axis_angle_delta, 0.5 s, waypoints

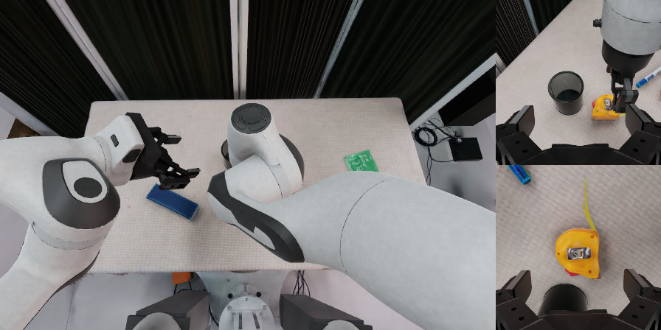R 435 29 127, 0 0 -100, -56 83 0, 85. L 428 169 291, 40 -58 -71, -83 -56 -1, 85. Camera 199 35 847, 36 -1 -93, 4 -100 3

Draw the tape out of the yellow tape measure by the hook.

right position: -0.1 -0.2 0.3; rotation: 0.52 -0.84 0.16 0.2; gripper: 8.5
left position: 0.0 0.0 0.0; gripper: 8.5
